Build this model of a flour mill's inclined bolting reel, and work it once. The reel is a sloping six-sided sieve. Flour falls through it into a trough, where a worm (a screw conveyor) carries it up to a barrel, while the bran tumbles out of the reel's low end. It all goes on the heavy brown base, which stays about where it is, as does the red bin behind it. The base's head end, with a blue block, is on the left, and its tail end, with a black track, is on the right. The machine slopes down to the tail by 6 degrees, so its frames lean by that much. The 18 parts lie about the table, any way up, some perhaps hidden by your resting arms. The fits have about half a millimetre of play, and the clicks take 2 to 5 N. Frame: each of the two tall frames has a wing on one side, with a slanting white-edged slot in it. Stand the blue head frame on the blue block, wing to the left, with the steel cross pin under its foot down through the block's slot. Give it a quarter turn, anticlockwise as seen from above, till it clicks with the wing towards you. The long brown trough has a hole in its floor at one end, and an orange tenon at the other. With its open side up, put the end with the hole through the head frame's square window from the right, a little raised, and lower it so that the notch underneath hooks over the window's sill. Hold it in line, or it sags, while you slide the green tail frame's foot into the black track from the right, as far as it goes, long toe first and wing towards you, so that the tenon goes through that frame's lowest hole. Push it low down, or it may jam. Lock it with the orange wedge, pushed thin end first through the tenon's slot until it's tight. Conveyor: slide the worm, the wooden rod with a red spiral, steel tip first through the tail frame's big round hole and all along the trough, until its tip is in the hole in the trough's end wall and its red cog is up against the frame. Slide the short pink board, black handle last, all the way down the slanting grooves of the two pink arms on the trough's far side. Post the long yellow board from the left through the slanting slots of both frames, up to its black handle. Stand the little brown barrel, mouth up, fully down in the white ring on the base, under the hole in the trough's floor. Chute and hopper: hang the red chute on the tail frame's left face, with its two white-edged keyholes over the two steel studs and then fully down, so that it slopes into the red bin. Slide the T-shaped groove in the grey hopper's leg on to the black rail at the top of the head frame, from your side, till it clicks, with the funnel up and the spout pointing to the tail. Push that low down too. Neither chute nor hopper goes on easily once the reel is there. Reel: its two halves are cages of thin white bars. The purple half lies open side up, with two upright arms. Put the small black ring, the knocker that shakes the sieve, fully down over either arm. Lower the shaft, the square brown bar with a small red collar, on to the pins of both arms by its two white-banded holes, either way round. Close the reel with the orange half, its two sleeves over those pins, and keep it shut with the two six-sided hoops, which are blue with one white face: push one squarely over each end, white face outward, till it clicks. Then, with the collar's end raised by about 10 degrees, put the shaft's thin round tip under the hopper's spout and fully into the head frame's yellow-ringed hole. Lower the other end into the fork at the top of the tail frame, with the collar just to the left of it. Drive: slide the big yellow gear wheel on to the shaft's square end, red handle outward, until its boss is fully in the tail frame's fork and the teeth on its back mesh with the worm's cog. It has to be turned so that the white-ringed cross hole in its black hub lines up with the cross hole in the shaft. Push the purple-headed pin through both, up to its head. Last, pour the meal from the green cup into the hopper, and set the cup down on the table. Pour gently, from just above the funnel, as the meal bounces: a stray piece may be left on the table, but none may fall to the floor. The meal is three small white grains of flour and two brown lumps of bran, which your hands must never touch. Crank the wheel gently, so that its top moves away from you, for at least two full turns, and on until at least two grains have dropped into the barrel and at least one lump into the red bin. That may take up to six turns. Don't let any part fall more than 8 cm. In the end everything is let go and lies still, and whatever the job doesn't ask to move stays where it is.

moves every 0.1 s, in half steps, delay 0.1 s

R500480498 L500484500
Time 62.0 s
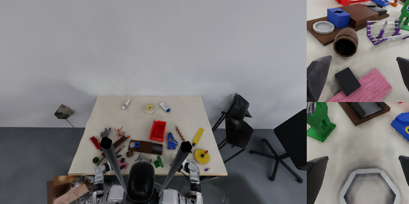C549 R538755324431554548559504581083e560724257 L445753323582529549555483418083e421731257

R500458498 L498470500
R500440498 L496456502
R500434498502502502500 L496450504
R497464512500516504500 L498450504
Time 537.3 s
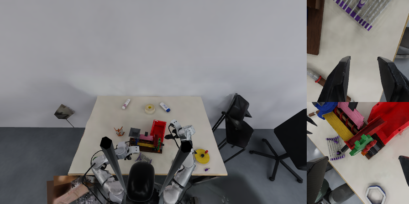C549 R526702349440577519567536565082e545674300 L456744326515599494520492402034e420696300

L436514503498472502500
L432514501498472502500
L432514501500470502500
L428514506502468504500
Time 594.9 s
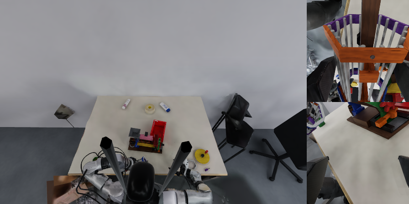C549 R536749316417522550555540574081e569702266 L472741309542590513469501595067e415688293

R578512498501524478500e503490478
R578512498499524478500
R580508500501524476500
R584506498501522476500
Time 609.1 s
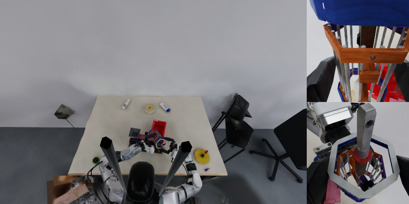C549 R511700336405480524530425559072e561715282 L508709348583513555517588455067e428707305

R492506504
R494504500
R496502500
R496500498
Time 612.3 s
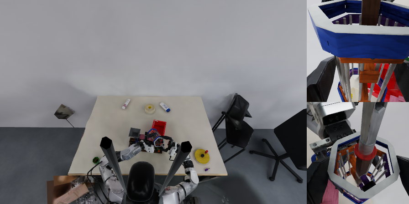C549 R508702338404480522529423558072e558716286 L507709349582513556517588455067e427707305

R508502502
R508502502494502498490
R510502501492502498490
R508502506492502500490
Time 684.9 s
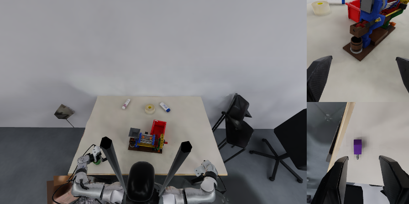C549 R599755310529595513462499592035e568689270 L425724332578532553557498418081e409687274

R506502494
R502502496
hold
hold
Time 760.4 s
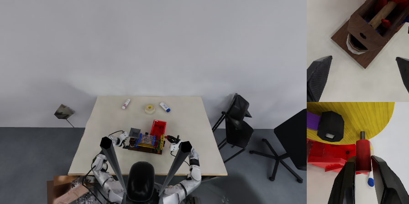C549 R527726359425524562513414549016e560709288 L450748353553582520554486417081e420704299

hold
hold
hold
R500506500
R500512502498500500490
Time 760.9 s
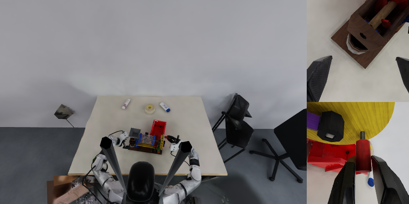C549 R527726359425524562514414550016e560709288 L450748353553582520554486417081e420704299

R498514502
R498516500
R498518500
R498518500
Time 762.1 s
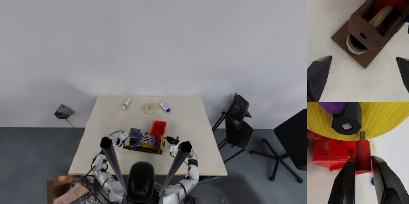C549 R526733359426523563515414549016e558712289 L450748353553582520554486417081e420704299

R493520490
R493518488
R493518486
R493516486
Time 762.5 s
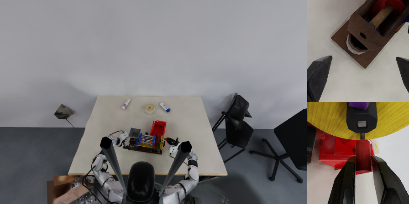C549 R526735358426523563515415550016e558713289 L450748353553582520554486417081e420704299

R493516484
R493514484
R493510484
R493508484
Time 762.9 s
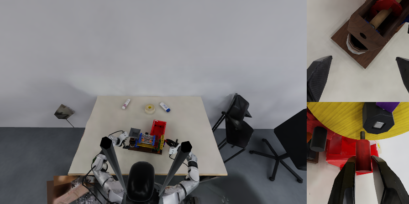C549 R526738356426524562515415550016e559714287 L450748353553582520554486417081e420704299

R493508484
R493508484
R493504484
R493504482
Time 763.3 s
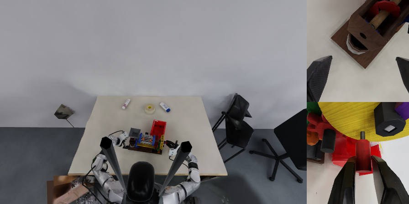C549 R525739354426524562514415550016e560714285 L450748353553582520554486417081e420704299

R495502484
R495500484
R495500482
R493500482
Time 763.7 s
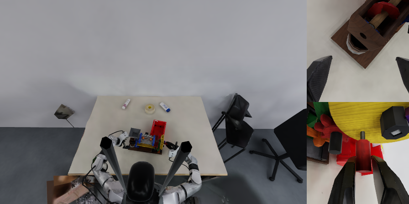C549 R525740351425525562514415551016e561713283 L450748353553582520554486417081e420704299

R495496486
R495496484
R495496484
R495494484
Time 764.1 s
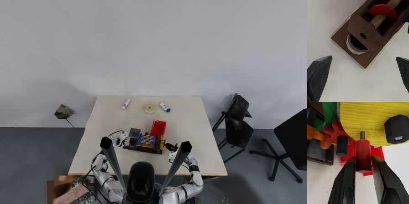C549 R525740349426525562514415551016e563712280 L450748353553582520554486417081e420704299

R495492484
R495492484
R495492486
R495490484
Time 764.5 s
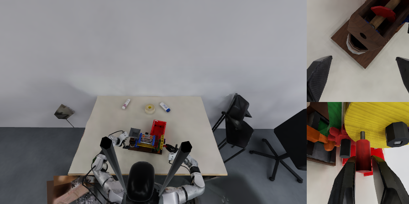C549 R524739346426525562514415551016e564711278 L450748353553582520554486417081e420704299

R495490486
R495488486
R495486486
R497486486
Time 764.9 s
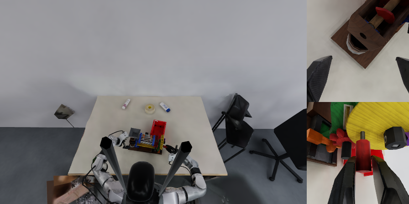C549 R524738344426525562513415551016e565709276 L450748353553582520554486417081e420704299

R497486488
R497484488
R497484490
R498490494
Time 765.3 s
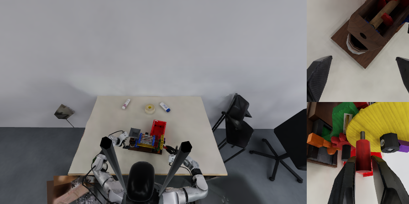C549 R524736342425525562513415551016e566707275 L450748353553582520554486417081e420704299

R498494498
R498494498
R498494498
R498494498
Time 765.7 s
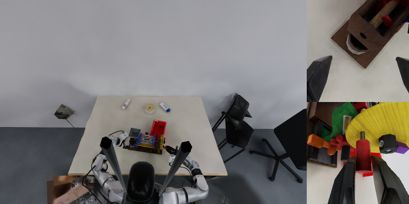C549 R524736342425525562513415551016e566707275 L450748353553582520554486417081e420704299

R498496498
hold
hold
hold
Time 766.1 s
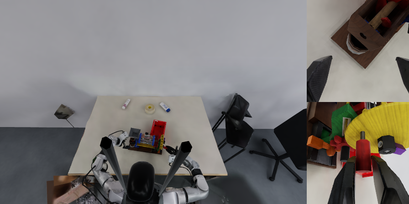C549 R524735342425524562514415550016e567707274 L450748353553582520554486417081e420704299

hold
hold
hold
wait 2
R500496498
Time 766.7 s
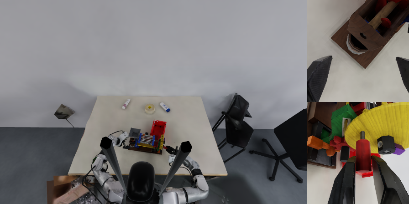C549 R524735342425524562514415550016e567706274 L450748353553582520554486417081e420704299

R502490494
R502486492
R500488494
R500490496
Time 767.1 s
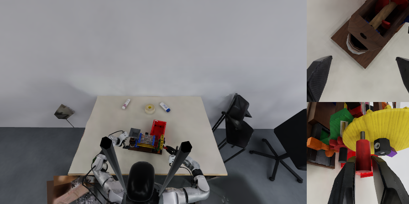C549 R524733341425524562513414550016e567705273 L450748353553582520554486417081e420704299

R502488498
R502486498
R502490498
R502488500
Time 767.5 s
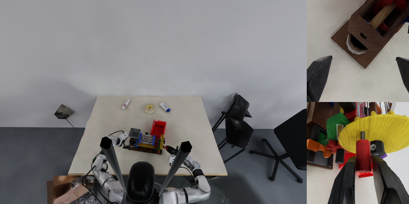C549 R524731341425524562513414549016e568703273 L450748353553582520554486417081e420704299

R502488500
R502486502
R502488502
R502488504
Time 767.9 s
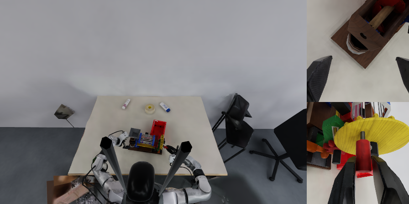C549 R524729340425524562513414550016e568701272 L450748353553582520554486417081e420704299

R502484506
R502484506
R502488506
R502488508
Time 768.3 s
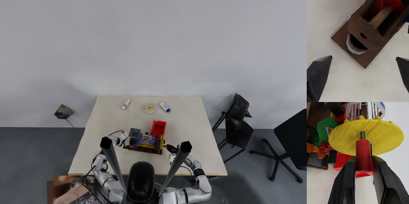C549 R525726341425524562513414550016e568700273 L450748353553582520554486417081e420704299

R503486510
R505484512
R505486510
R505486512
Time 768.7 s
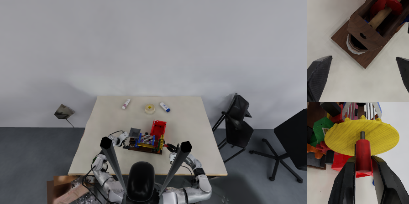C549 R525724342425524562513414550016e568700273 L450748353553582520554486417081e420704299

R505490512
R505488516
R505492512
R505492514
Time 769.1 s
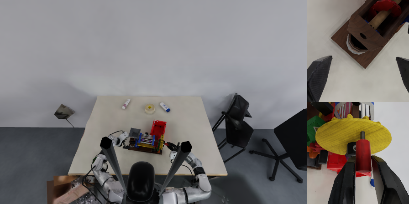C549 R525723344425525561513414550016e568700274 L450748353553582520554486417081e420704299

R505492516
R505490520
R505492516
R505496516
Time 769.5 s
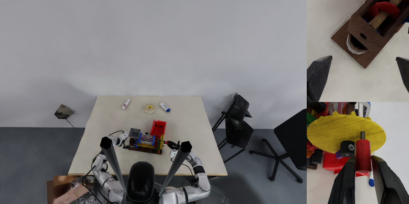C549 R526722346425524561513414550016e567701276 L450748353553582520554486417081e420704299

R505498516
R505498520
R505500516
R505502516
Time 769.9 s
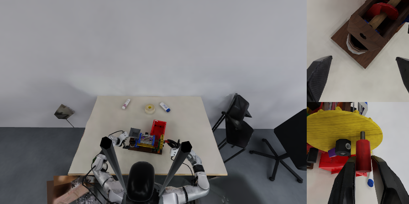C549 R526721349425524562513414550016e566702278 L450748353553582520554486417081e420704299

R505502516
R505504518
R505504516
R503506516
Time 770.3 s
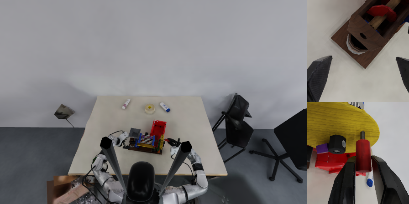C549 R526721351425524561513414550016e565704280 L450748353553582520554486417081e420704299

R503508516
R503510518
R505508514
R503510514
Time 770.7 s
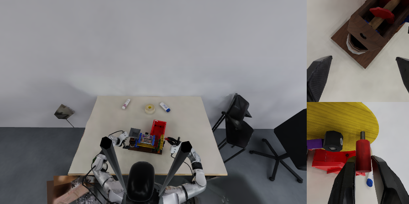C549 R527722354425524562514414550016e564705282 L450748353553582520554486417081e420704299

R503510514
R503514516
R503512512
R503516512
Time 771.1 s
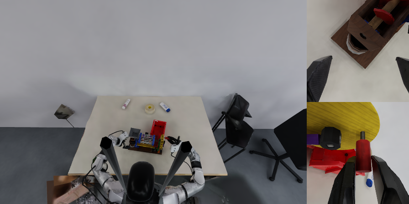C549 R527723356425523562514414549016e563707284 L450748353553582520554486417081e420704299

R501514512
R501518514
R501514510
R500516508
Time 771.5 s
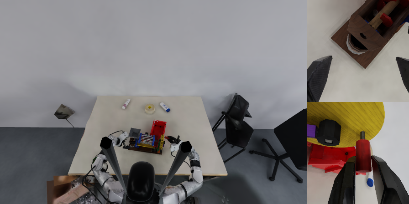C549 R527725357425523562514414549016e561708286 L450748353553582520554486417081e420704299

R500518508
R501522510
R500520508
R500520504
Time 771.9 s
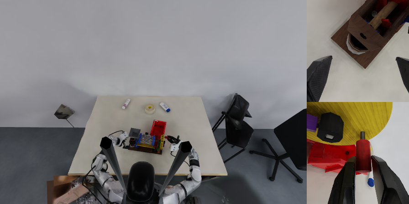C549 R527727358425523562514414549016e560710288 L450748353553582520554486417081e420704299

R498520504
R496522504
R496520502
R496522500
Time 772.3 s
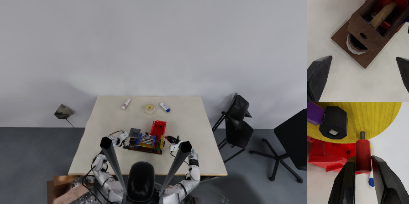C549 R527729359425523562514414549016e559711289 L450748353553582520554486417081e420704299

R496522500
R496526498
R496524498
R496522496
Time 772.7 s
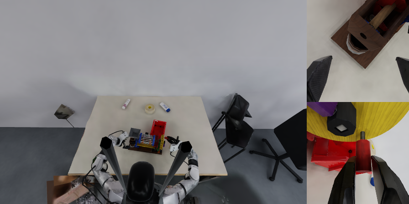C549 R527731359425523562515414549016e558712289 L450748353553582520554486417081e420704299

R496524494
R496528492
R496526492496498496490
R493528490494498496490
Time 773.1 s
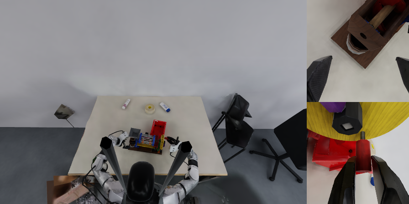C549 R527733359426523563515414548016e558713289 L450748353553582520554486417081e420704299

R493524488496498496490
R491526486496498496490
R493520490
R495518488
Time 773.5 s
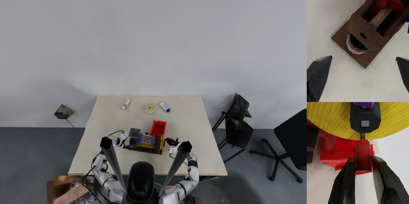C549 R526735357426523563514414549016e558714288 L450748353553582520554486417081e420704299

R495518486
R495520484
R495514488
R495510488
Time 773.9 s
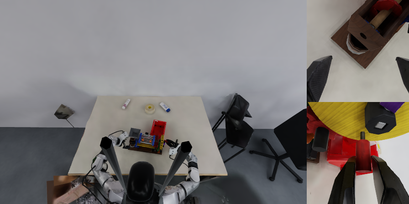C549 R526738355426524562514414549016e559714286 L450748353553582520554486417081e420704299

R495510486
R493512482
R495508488
R495506488
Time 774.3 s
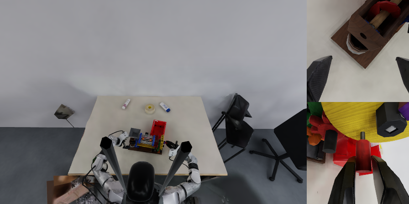C549 R525739353426525562513414550016e560714284 L450748353553582520554486417081e420704299

R495506486
R495506484
R495504488
R495500488
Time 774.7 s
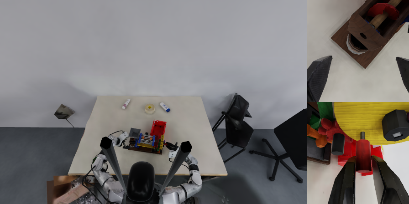C549 R525740350425525562513414550016e562714282 L450748353553582520554486417081e420704299

R495500486
R495500484e505504484
R497500490e503506488
R497496490
